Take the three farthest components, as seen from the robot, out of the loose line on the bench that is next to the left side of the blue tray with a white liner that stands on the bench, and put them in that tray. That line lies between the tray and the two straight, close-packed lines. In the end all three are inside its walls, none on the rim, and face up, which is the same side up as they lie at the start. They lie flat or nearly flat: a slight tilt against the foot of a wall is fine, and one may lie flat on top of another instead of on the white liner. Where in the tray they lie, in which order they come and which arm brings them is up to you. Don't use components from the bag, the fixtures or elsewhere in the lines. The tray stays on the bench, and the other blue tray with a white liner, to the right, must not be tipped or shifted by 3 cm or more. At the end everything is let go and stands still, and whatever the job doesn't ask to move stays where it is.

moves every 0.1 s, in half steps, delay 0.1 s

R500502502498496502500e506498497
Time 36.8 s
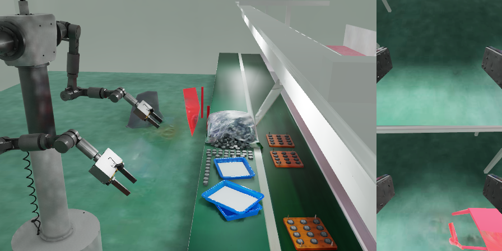C520 R443686585572568492489500401094e308642594 L454692798576565493490500400094e316645819 E500543

R501514512493488511500e519496492 L497504506
R504522520488478519500e538490484 L497504506
R502526522483466526500e554484476 L496504504
R498526520477458531500e565478469 L498502502
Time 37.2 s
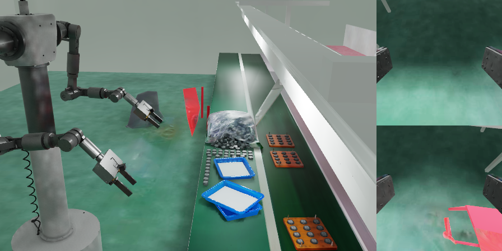C520 R443690588564577497506491401094e315640591 L454692798576565492490500400094e316645819 E500543

R491524513476452535500e574470463
R484516502476448539500e580462461
R475506489476446541500e582456459
R467494476478446541500e578452459
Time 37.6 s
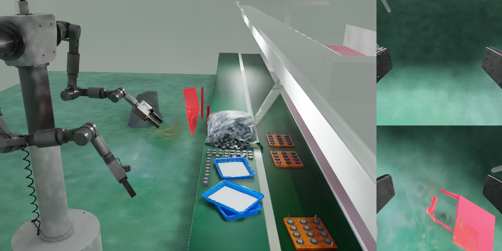C520 R439694589539592502548481414094e330633583 L454692798576565493490500400094e316645819 E500543

R460482466482450540500e572448460
R458472462488454538500e564448463
R459466460492460533500e555452468
R464466464493468529500e545458473
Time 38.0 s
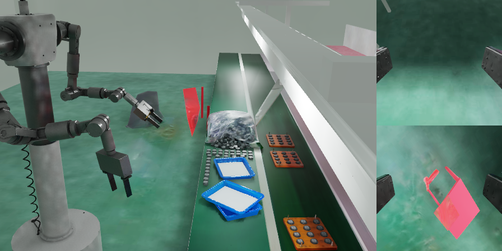C520 R429690582511599501579492439094e343623576 L454692798576565493490500400094e316645819 E500543

R473470473496476521500e534466480
R484480484499486512500e517480488
R493492493499496506500e508492497
hold
